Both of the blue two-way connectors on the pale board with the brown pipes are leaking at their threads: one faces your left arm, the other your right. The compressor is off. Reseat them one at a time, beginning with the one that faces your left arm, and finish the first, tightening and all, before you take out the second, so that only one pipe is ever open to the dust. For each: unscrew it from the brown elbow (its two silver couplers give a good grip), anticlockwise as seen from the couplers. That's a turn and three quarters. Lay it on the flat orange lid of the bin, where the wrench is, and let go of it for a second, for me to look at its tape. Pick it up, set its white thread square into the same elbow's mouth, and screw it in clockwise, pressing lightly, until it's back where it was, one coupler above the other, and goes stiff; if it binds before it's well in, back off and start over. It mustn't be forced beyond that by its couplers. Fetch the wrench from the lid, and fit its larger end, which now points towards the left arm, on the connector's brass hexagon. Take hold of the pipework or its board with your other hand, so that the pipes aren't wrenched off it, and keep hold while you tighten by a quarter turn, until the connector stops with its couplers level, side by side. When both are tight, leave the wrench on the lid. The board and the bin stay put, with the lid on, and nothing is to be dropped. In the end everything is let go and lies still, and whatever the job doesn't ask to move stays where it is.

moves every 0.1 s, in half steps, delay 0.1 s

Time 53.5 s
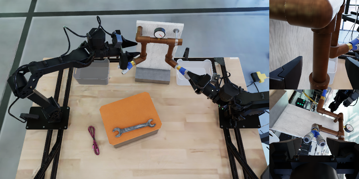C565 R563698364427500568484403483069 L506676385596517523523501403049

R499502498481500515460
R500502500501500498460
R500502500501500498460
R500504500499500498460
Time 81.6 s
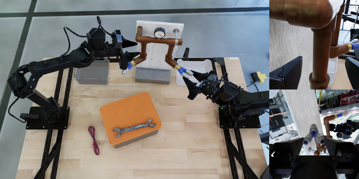C565 R563695364427499568436465431058 L506676385596517523523501403049

R499502502403498591490
R498502501408498587490
R500502500413498582490
R500500500437498559490
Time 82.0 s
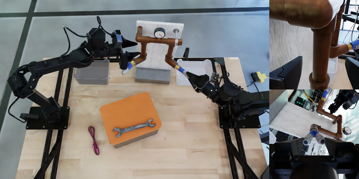C565 R562697364427499568481404478058 L506676385596517523523501403049

R500500500459498538490
R500502500481500515515
R500502500493500504515
R500502500500500500513
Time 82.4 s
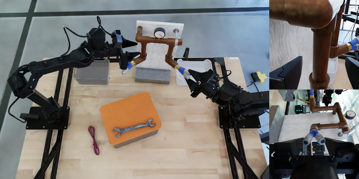C565 R562698364427500568504400504064 L506676385596517523523501403049

hold
hold
hold
hold
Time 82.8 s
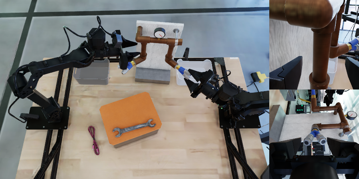C565 R562698364427500569503400503071 L506676385596517523523501403049

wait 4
R509502494
R515500486
R510504454492492488500
R503506427487486475500
R457516418471480456500
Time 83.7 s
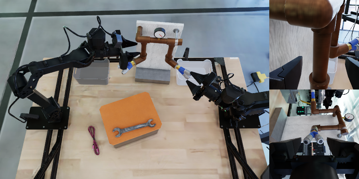C565 R564698357425505566498400505071 L506676385596517523523501403049

R416518421458476445500
R395520421445482444492
R396524416444490447492
R397520418442502456488
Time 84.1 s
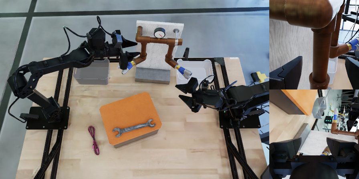C565 R548701341428550548461413532067 L506676385596517523523501403049

R396520416440510463492
R400522415439520465489
R401522417439526465492
R401522417437536467489
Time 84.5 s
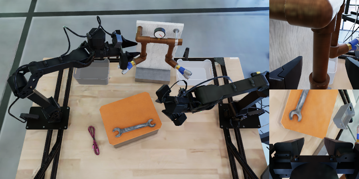C565 R528706324449582526447447566053 L506676385596517523523501403049

R401520419436544470492
R418526429441546475494
R436532439448542477500
R463532464469526486500
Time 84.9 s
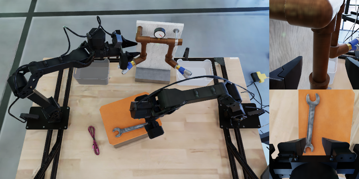C565 R510711308471596500466490593043 L506676385596517523523501403049

R486526485486512494500
R495514497
R498506499
hold
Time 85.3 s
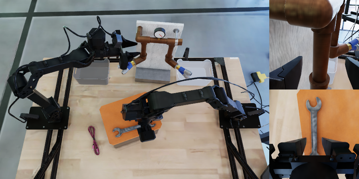C565 R506716305475597493474500597043 L506676385596517523523501403049

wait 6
R502510499
R503522503
R503526503500500500492
R502520501500500500492
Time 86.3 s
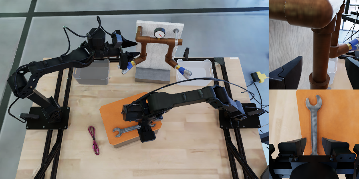C565 R507719305476597493474500597040 L506676385596517523523501403049

R500508500500500500460
R499502498500500500464
R499500498500500500478
R500502500500500500484
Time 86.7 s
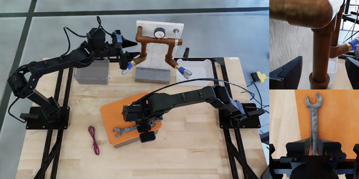C565 R507720305475597493474500597017 L506676385596517523523501403049

R500500500500500500484
R500500500500500500484
R500492500
R502484501
R509454516516474506490
R515430531531450514490
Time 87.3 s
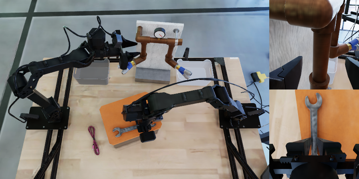C565 R507718306476597494472499596017 L506676385596517523523501403049

R526424549551426519490
R533430561562416520490
R541434567571414516490
R542432571573416515490
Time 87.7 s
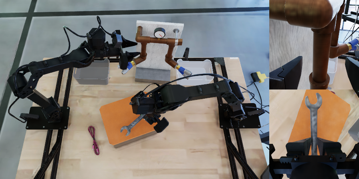C565 R513704316464593510431466563017 L506676385596517523523501403049

R546426577580422511490
R549422580585426508490
R555418587592434502490
R557416588595440499490
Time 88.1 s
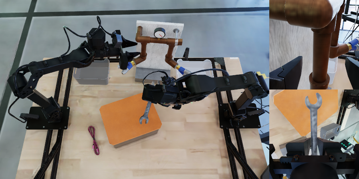C565 R522689332446578532416446493017 L506676385596517523523501403049

R561418587600450493490
R563420584603458489490
R564424582604470480490
R565428580605478475490
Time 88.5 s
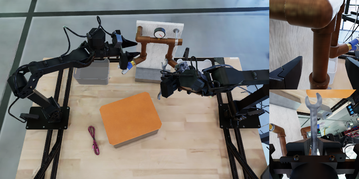C565 R533672350435552555427478435017 L506676385596517523523501403049

R560456569587488476490
R556484561567496480490
R535504538534500489490
R516512521512500497490
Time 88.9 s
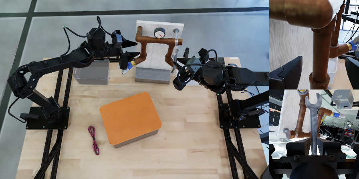C565 R544664363435527571435527429017 L506676385596517523523501403049

R506508507
hold
R502496499
hold
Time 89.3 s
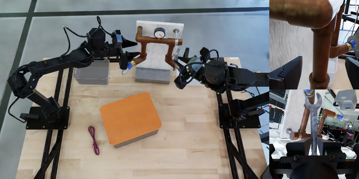C565 R545665364435526571435528430017 L506676385596517523523501403049

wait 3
R500500500 L509500504
R502504501 L516502506
R505508505502498499490 L529506507
R508514506 L538506510
R506516507 L531504508499498498492
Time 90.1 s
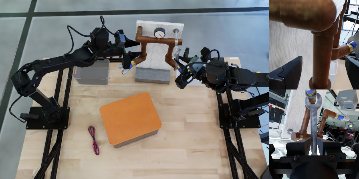C565 R546666365434525571435529430017 L510677386596517522523501403049

R506516507 L520502505499500498492
R506516507 L507500504500500500494
R505516505
R503514503
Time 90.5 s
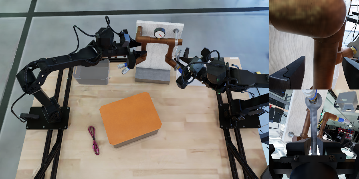C565 R547669366434525571435529430017 L514678387596517523523501403042

R502510501
R501506502 L499500498500500500460
R500504500 L500500500500500500460
L500500500500500500472
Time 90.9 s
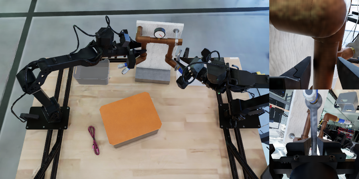C565 R548670367434525571435529430017 L514678387596517523523501403026

L500500500500500500478
L500500500500500500478
L500500500500500500478
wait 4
R504498505493498506490
R507496511488498509490
R520494521475500523490
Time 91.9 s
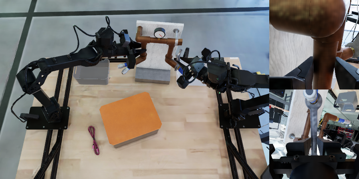C565 R548670367433525570435526429017 L514678387596517523523501403023

R529492529465500532490
R532496535459498538490
R533500537459498540490
R535506536457498541490
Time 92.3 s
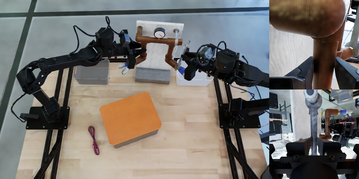C565 R554669374428526564432493427017 L514678387596517523523501403023

R534510534457498541490
R532516533457498541490
R530522533457498541490
R529528531457496541490
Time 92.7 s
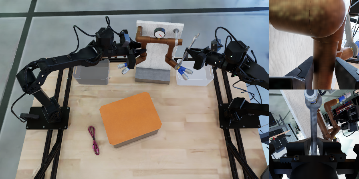C565 R561672382421522557440453435017 L514678387596517523523501403023

R527532530457496541490
R524536527457498539490
R521540523457498539490
R518544522457498541490
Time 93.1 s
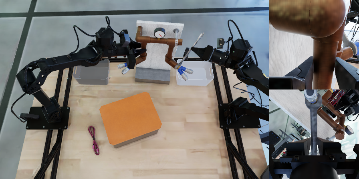C565 R567680388416515551458421454017 L514678387596517523523501403023

R515546519457496541490
R512546513459498538490
R507544511460498536490
R504534505469498529490
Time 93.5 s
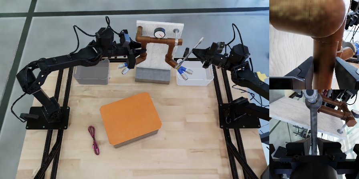C565 R570690392413505549483403481017 L514678387596517523523501403023

R501528502475498523490
R500518500485498514490
R500510500490498509490
R500506500495498505490
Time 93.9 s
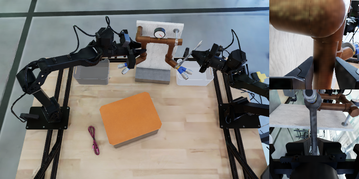C565 R571695392412500548497400494017 L514678387596517523523501403023

R499504498
R499490498508500490490
R499476498519500480490
R499480498515500486490
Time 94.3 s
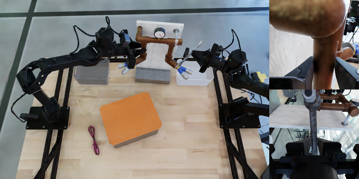C565 R571694392412503548492401492017 L514678387596517523523501403023

R498490499505500496490
R498496499
R499496498
R500496500
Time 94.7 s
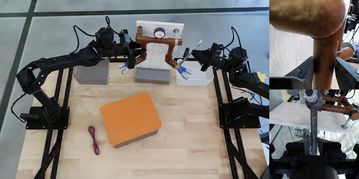C565 R571693392412504548490401489017 L514678387596517523523501403023

R500494500
R500496500
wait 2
R504496505
R508494508
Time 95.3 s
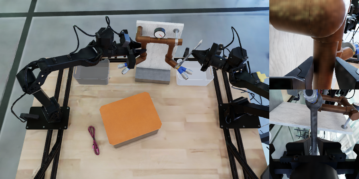C565 R571693392412504548490401489017 L514678387596517523523501403023

R516476521494498500490
R522464533485496500490
R475452501460488498490 L500500500500500500528
R426452458437482497490 L500500500500500500528
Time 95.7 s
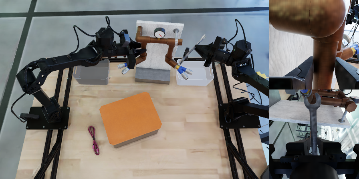C565 R572687396411506545491400496017 L514678387596517523523501403025

R409464423433482489490 L473496493500500500529
R417474409440484485490 L446492486500500500511
R424486398448484477490 L434490485500500500526
R428492395451482472490 L436490484500500500523
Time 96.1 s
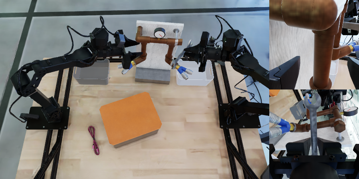C565 R556680380408530526481409537017 L507676386596517523523501403058

R432504394454484467490 L462494490500500500514
R433510392456484462490 L486500495
R434526394457490458490
R434534396461492455490
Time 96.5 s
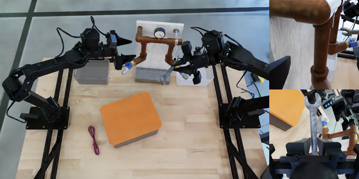C565 R542681358417556503456432559017 L501675384596517523523501403076

R435546400462500450490
R436552403465504447490
R435556406472514450490
R436560410476520451490
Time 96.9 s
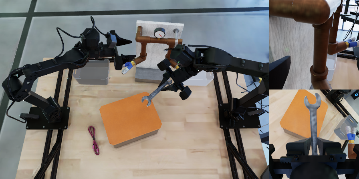C565 R529690337441579486439467572017 L501675384596517523523501403076

R434560412481530453490
R433560415484536457490
R437562416492540465490
R442564418496542470490
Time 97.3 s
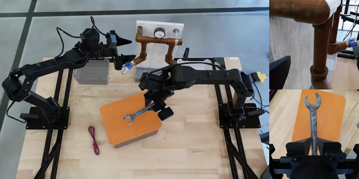C565 R515702319464592486450494587017 L500675384596517523523501403076

R455564435499536480490
R467562449500530485490
R482554474502518491490
R492544488501508496490
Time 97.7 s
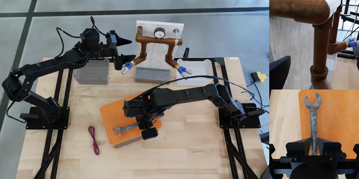C565 R507714306475597493471500596017 L500675384596517523523501403076

R499528496
R500516500
R502506501502500499521
R502502501502500499521
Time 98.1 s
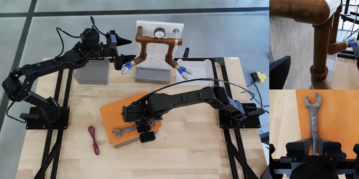C565 R506719305476597494473500596018 L500675384596517523523501403076

R502500501500500500518
hold
R502504501
hold
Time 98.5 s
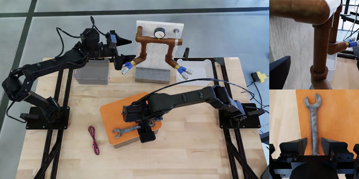C565 R506719305475597494473499596037 L500675384596517523523501403076

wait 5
R500490500
R500480500
R522456504501500498507
R546440508501500496507
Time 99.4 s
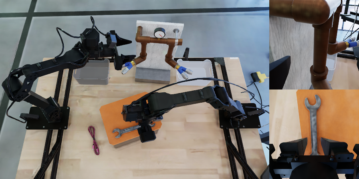C565 R507716305475597494473499596038 L500675384596517523523501403076

R559440513501500498520
R566450513500500500517
R548470510499500504526
R531482506499502504518
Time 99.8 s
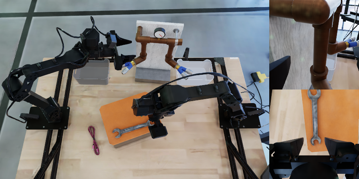C565 R518705307477597494473499596062 L500675384596517523523501403076

R511494503501502502510
R502496501
hold
hold
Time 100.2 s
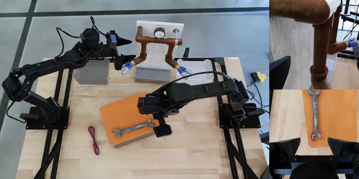C565 R521704308475597494474499597076 L500675384596517523523501403076

hold
hold
hold
hold
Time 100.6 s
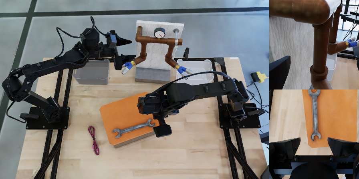C565 R521704308475597494474499597076 L500675384596517523523501403076

hold
hold
hold
hold
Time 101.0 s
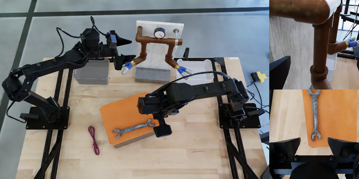C565 R521704308475597494474499597076 L500675384596517523523501403076

hold
hold
hold
hold
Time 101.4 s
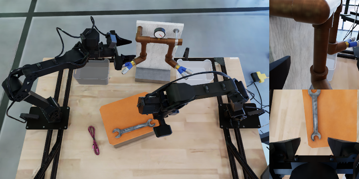C565 R521704308475597494474499597076 L500675384596517523523501403076

done
